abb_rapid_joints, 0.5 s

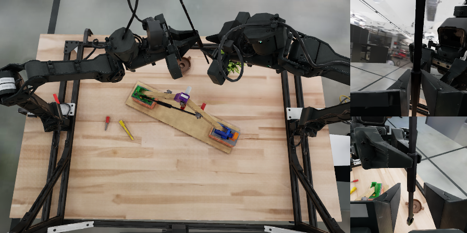R joints -18 82 85 -32 10 1, 164 -68 348, 43 76 -49, 89 -46 8, 31. L joints 21 97 67 41 4 -13, 177 -32 368, 29 -94 19, -95 -25 21, 13. Camera -170 12 913, 23 1 -97, 2 -100 0
T_ROB_R: MoveAbsJ [-18.2,82.1,84.5,-32.3,9.6,0.6], vmax, fine, tool0;
T_ROB_R: g_MoveTo 31.0;
T_ROB_L: MoveAbsJ [21.2,96.8,66.8,41.3,3.7,-13.4], vmax, fine, tool0;
T_ROB_L: g_MoveTo 13.0;

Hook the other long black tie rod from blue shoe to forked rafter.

T_ROB_R: MoveAbsJ [-18.6,83.8,84.8,-31.0,9.4,0.5], vmax, fine, tool0;
T_ROB_R: g_MoveTo 31.3;
T_ROB_L: g_MoveTo 0.0;
